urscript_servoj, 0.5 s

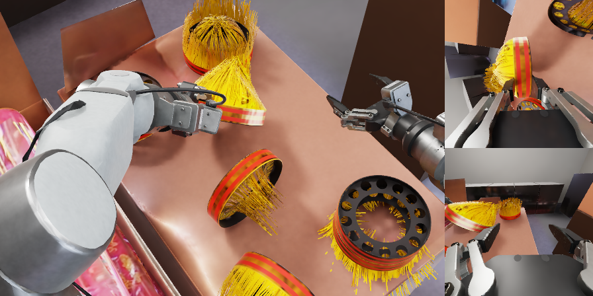R joints -65 44 21 132 54 -31 29, 540 -205 910, 95 16 -26, 16 -99 0, 100. L joints 107 67 -52 -92 -47 -23 14, 599 57 897, 38 -55 -75, -61 46 -65, 32. Camera 34 260 1710, 49 -20 -85, -38 -93 0
servoj([-1.1389, 0.7762, 0.3733, 2.2962, 0.9396, -0.5467, 0.5009]) # right
rq_move(0) # right
servoj([1.8719, 1.1721, -0.9001, -1.5989, -0.8124, -0.4077, 0.2485]) # left
rq_move(174) # left

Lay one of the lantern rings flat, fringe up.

servoj([2.1139, 1.1379, -0.9002, -1.6375, -0.4142, -0.2301, -0.3514]) # left
rq_move(218) # left
